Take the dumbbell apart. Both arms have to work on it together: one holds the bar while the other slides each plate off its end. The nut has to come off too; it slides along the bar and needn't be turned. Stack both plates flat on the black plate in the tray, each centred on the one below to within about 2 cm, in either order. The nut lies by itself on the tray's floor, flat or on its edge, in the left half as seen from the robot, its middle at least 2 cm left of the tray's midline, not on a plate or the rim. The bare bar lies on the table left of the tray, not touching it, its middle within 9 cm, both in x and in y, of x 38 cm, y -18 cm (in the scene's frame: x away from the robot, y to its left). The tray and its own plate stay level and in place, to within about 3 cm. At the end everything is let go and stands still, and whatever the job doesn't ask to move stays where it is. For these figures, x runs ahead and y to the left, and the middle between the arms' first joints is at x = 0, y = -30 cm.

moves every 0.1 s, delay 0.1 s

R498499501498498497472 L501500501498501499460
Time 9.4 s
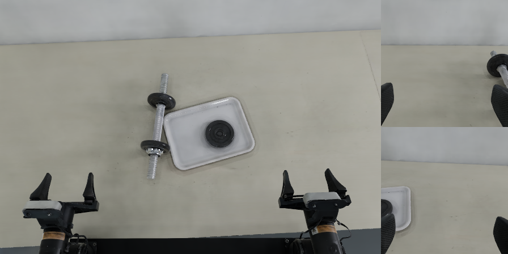C569 R575700291496527596600501504100 L425703294503523597600502497100

R496498501496496495472 L503499502495501499460
R489494504491490487486 L507498507488503496475
R484490507487484481500 L511495511483504495494
R478487512484477473500 L518494519477506492500
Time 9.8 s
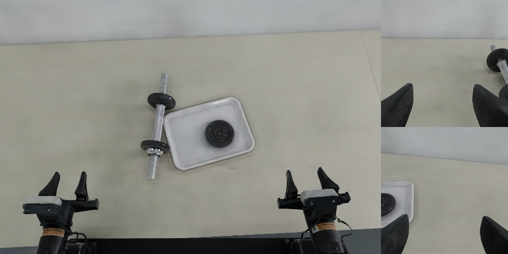C569 R572699292492533594599494511072 L426703295504531595600501495060

R475486516483473469500 L523494525474506490500
R471488520484470467500 L528497534472506489500
R469490523486468466500 L530500539472506489500
R465493525488466467500 L533505542474507490500
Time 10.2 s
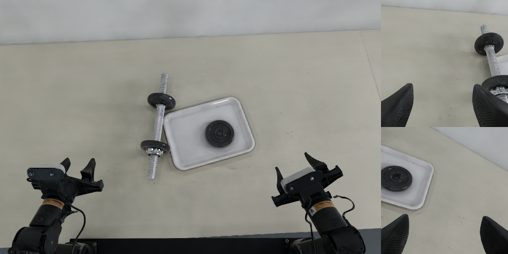C569 R564693298479554582584468543072 L433702302514557581599489490060

R462495526489465468500 L534508543477507491500
R457498527490464470500 L535511542479506491500
R454501527491463470500 L535513541481506491500
R449505526493462471500 L535517540483506492500
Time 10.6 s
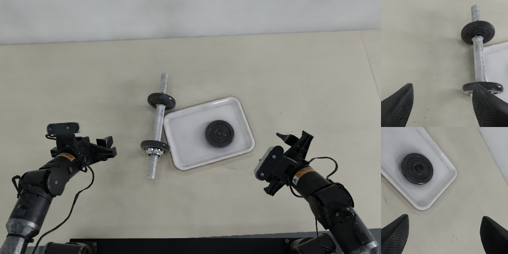C569 R550689308472571564545450574072 L443704316526575561596476489060

R447509525494461471500 L536518539484506492500
R444513523496460472500 L537521537485505492500
R441516521497460473500 L537522535486505492500
R437519517498459475500 L538524533488505492500
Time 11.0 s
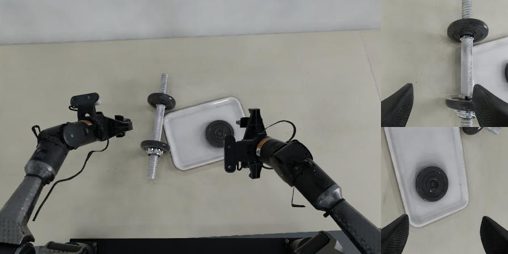C569 R529692318472584546492450586072 L454711329535582545593466489060

R435523513498458475500 L538525532489505492500
R434528507499457476500 L536524528490504493500
R432530503500457477500 L533523525491504493500
R432534497501457478500 L526517517493503495500
